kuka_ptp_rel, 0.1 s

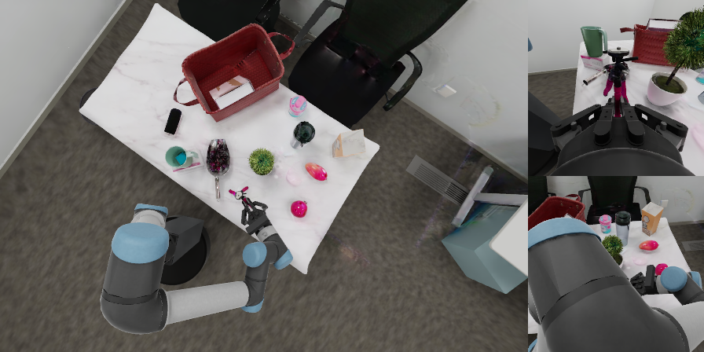R joints -179 -68 111 -82 -54 -157, 348 288 97, -63 58 -51, 65 76 5, 8. Camera 401 364 1154, 0 4 -100, 98 21 1

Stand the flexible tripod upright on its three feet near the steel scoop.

PTP_REL {A1 -0.17, A2 0.09, A3 0.18, A4 -0.08, A5 0.28, A6 -0.23}
GRIP(0.0)
